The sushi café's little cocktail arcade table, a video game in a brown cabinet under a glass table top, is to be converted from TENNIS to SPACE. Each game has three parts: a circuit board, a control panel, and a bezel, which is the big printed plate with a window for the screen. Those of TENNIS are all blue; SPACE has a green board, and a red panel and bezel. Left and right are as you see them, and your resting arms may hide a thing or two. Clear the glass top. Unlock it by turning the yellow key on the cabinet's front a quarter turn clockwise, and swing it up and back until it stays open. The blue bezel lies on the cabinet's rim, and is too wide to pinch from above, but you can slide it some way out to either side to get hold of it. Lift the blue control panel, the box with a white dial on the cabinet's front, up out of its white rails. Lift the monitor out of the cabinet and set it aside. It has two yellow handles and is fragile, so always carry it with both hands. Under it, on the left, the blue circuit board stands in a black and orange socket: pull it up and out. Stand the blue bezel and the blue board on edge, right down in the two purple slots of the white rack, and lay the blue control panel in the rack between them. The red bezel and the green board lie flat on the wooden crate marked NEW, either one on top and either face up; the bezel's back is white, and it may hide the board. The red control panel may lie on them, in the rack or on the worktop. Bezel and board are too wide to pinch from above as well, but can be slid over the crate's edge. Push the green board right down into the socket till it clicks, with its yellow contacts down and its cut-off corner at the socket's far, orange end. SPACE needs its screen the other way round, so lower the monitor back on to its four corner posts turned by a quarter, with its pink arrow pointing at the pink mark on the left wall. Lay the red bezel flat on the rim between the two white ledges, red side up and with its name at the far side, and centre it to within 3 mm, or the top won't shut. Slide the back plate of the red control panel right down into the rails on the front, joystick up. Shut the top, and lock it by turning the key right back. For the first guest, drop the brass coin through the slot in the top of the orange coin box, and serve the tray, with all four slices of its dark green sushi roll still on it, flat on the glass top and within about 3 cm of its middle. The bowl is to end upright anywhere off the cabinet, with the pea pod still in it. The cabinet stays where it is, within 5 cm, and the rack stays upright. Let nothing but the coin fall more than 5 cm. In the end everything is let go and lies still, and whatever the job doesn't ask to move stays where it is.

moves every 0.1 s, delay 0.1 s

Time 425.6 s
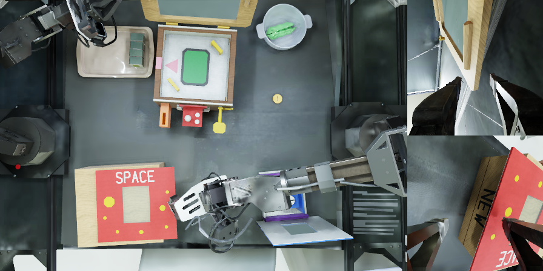C589 R486699218449584479577555533065 L461656335592484536470528591035

R498501500498503517500
R500503500498502517500
R501504500498501516500
R501504500497500516500
R501504500497500516495
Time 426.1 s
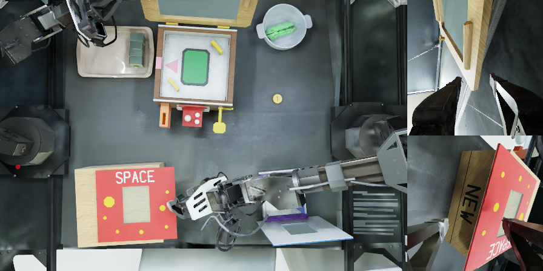C589 R484698217427565478560576527065 L461656335592484536470528591035

R501504501496500515495
R501504500495500515494
R501506501495499514500
R502510500495499514494
R502513502495499513495
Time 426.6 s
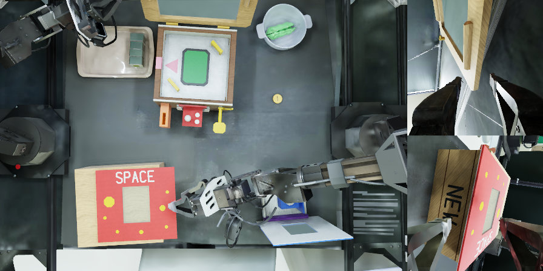C589 R483696216414544474540589521057 L461656335592484536470528591035

R501512503494499513493
R502513504493499512495
R501512506492499512493
R501512506492499512494
R501512506492498512491
